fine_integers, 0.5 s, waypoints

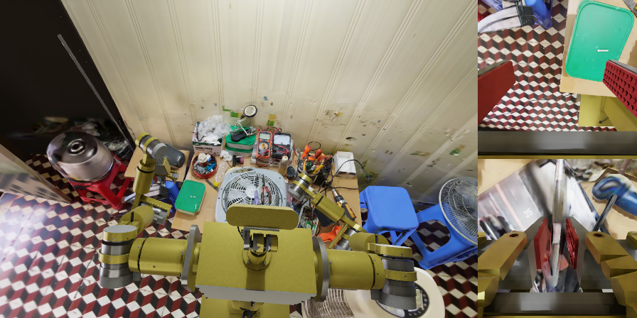R 492 -284 19, 24 -18 -96, -58 -82 1, 19. L 419 431 228, 4 0 -100, 0 -100 0, 83. Camera -167 38 1352, 55 3 -83, 7 -100 0
49160,-28418,1859,28721,-9142,4279,1904,41925,43120,22756,31374,64,585,8300

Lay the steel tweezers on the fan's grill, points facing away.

49189,-28388,1760,28832,-9014,4337,1296,41887,43111,22708,31378,54,566,8300
